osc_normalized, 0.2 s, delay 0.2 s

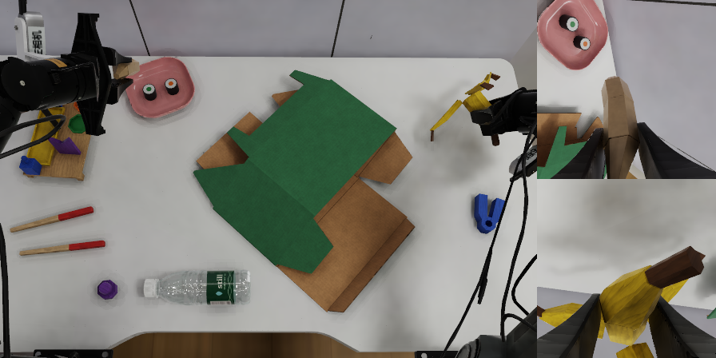R 450 -402 100, 44 40 -80, -53 84 12, 37. L 431 215 249, 63 -32 -70, 73 -6 69, 26. Camera -5 2 856, 39 -1 -92, 0 -100 1

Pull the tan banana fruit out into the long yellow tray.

[0.029, -0.041, -0.107, 0.005, 0.032, -0.035, 1.00, 0.042, 0.151, -0.057, 0.154, -0.043, 0.015, 1.00]
